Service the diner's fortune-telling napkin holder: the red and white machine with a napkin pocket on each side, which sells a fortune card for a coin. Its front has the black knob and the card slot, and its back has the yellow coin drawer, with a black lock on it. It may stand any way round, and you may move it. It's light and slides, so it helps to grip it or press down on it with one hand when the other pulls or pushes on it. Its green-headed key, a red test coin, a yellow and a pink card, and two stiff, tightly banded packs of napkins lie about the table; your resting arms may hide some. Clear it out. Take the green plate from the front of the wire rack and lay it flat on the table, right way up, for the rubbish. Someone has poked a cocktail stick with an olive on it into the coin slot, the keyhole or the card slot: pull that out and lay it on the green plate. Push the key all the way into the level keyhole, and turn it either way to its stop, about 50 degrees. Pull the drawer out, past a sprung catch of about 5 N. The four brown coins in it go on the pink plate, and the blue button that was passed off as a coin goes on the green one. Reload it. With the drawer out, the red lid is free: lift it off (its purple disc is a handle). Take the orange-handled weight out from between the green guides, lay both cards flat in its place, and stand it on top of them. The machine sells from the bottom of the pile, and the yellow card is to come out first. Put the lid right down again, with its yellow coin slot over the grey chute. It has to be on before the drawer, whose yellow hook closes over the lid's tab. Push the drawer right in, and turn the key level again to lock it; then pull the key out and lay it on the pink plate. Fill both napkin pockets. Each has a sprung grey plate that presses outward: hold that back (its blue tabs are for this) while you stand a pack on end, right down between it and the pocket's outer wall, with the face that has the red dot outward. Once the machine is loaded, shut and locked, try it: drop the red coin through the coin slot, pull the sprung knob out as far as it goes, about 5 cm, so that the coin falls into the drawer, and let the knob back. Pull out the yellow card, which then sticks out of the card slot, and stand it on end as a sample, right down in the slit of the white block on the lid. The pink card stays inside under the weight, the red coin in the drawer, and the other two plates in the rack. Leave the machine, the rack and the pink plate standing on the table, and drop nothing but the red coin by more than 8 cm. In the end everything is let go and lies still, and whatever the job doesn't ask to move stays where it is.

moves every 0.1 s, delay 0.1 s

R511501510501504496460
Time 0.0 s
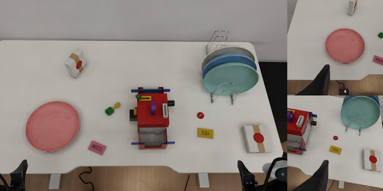C564 R571637276496565576598489515100 L421638274496566575600502503100

R523501521501508492460
R531501529502511489460
R525500523502508492470
R525500525502508490483
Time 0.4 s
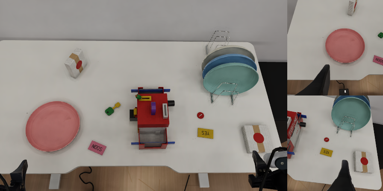C564 R577637282505564577598482508048 L421638274496566575600502503100

R528501528501508488495
R531502532502507486500
R531501535502505483500
R529500538502503482500
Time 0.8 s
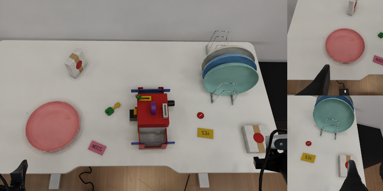C564 R587639292522561576595467499037 L421638274496566575600502503100

R525499536502501483500
R521500538502498483500
R518501540501494482500
R512501534500493485500
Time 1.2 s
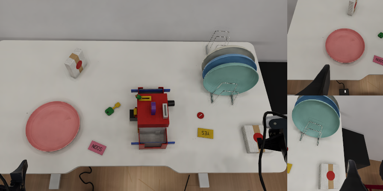C564 R594639303532555577588453498037 L421638274496566575600502503100

R505500536500489485500
R500502539498486485500
R499502529499489489500
R497503525497490491500
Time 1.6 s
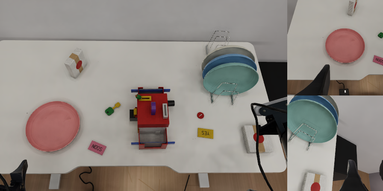C564 R596641314531552580578438510037 L421638274496566575600502503100

R497505525495489492500
R495507526495488493500
R492505525497487494500
R486496529503484494500
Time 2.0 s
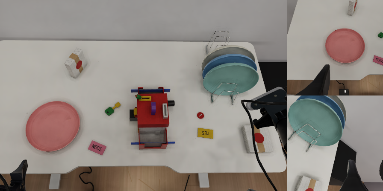C564 R594643321526554580571433522037 L421638274496566575600502503100

R481488534508481494500
R485487526508486496500
R491497528505486493500
R497509533502485490500
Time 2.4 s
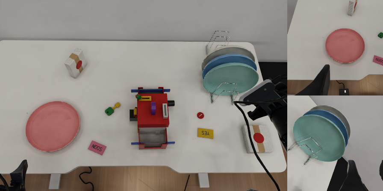C564 R589643330513549586562428531037 L421638274496566575600502503100

R500505527503489492500
R503511527502490492500
R506516528502490491500
R507518529502490490500
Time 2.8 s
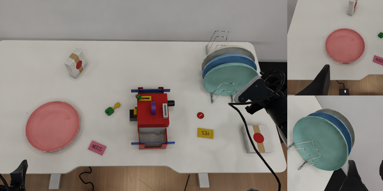C564 R588648338505549587550423540037 L421638274496566575600502503100

R508517525502492491500
R509513520503494492500
R510511516503496494500
R509509513503497495500
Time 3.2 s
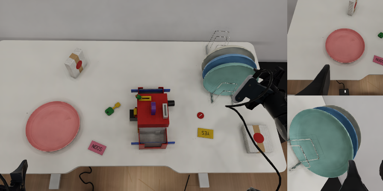C564 R589655345501548587537418545037 L421638274496566575600502503100

R508506512502498496500
R507505510502498497500
R507504509502499497500
R507504508502499497500
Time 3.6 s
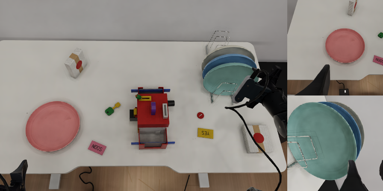C564 R591659348499548588530416546037 L421638274496566575600502503100

R507504508502499497500
R507503508502499498500
R506501507
R505499505
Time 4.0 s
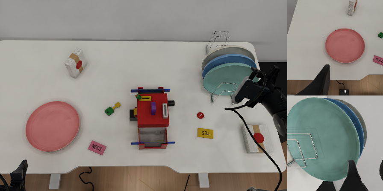C564 R592661349499547588527415546037 L421638274496566575600502503100

R504499503
R503499503
R503499503
R503499503
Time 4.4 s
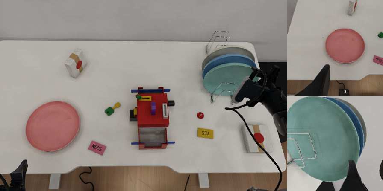C564 R592661350499547588527415545037 L421638274496566575600502503100

R503498502
R502499501
hold
hold
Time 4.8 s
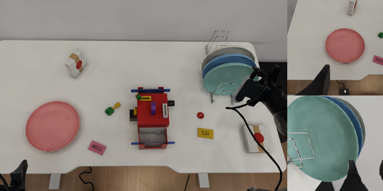C564 R593660350499546589527415545037 L421638274496566575600502503100

hold
R500507513501501500500
R499514527503501500500
R499513525
R497510523
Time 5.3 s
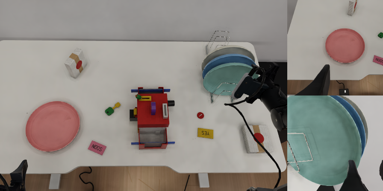C564 R594663355500545589528414543037 L421638274496566575600502503100

R496509523
R497508520
R496507516
R496504509
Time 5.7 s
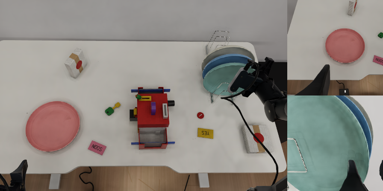C564 R594667362501544590528414542037 L421638274496566575600502503100

R495502504
R495500501
R496499501
R496500501500499500463
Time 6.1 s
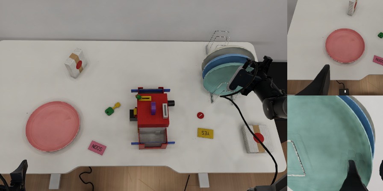C564 R594668364501544590528414542037 L421638274496566575600502503100

R496500501500499500463
R496500500500499500479
R498499500
hold
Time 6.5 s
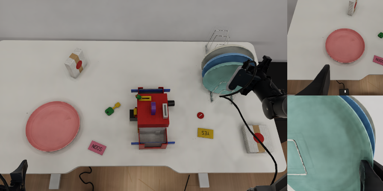C564 R593668364501544590528414542004 L421638274496566575600502503100

hold
R499491500
R500482500
R501475500
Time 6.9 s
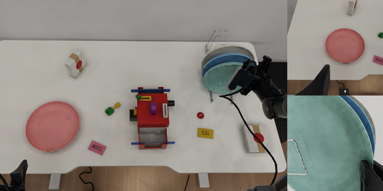C564 R593667364501545590528414543004 L421638274496566575600502503100

R501469501
R501465501
R501463500
R502456499
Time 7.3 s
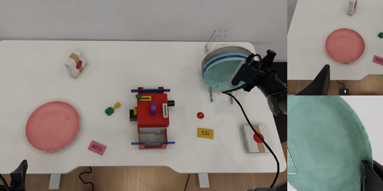C564 R592659364500545589528414543004 L421638274496566575600502503100

R502450497
R503445495
R504443494
R506460495
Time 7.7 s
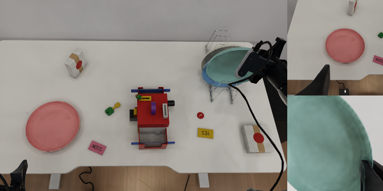C564 R591642363498544590528414543004 L421638274496566575600502503100

R507478497
R508491498500503499497
R509494498500503499497
R508493499501503499497
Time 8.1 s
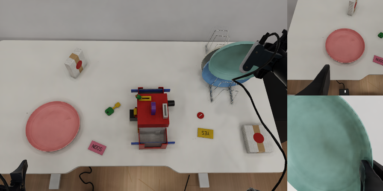C564 R591638363498545589527414544004 L421638274496566575600502503100

R507492499502503499497
R506493500
R505494500
R503497500
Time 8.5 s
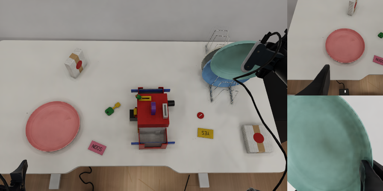C564 R592637363500544590527414542004 L421638274496566575600502503100

hold
hold
hold
hold
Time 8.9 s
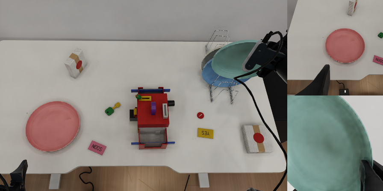C564 R593636363501544590528413542004 L421638274496566575600502503100

R493503487500501502497
R486506474500502504497
R480510464500502505497
R483510473500501504497
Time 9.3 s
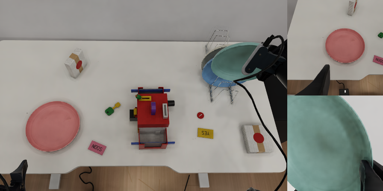C564 R592636358502542591530413540004 L421638274496566575600502503100

R482508475501502506497
R478506473501504509497
R476500485502505514497
R479495500502505518497
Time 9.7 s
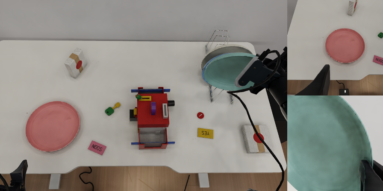C564 R586637349503541591539415537004 L421638274496566575600502503100

R481489517502505521497
R480484527502505523497
R479482533502505525497
R478485533501505526497
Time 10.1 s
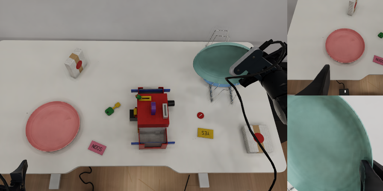C564 R579631355500538592561427530004 L421638274496566575600502503100

R477489532499505525497
R475492531498505525497
R475501528493506523497
R475509525489506522497
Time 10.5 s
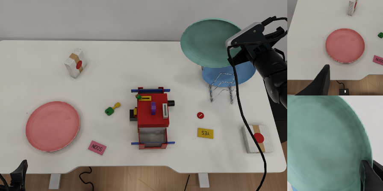C564 R572626365496538592580446526004 L421638274496566575600502503100

R475515522486507520497
R475517520485508519497
R473512521488509520497
R470506522491510521497
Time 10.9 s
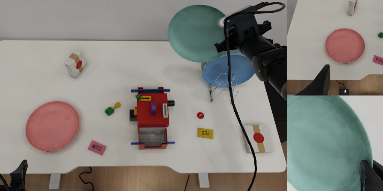C564 R565628371495550587591466524004 L421638274496566575600502503100

R466501522494509521497
R463498522496507522497
R460498520496506522497
R458498519496506523497
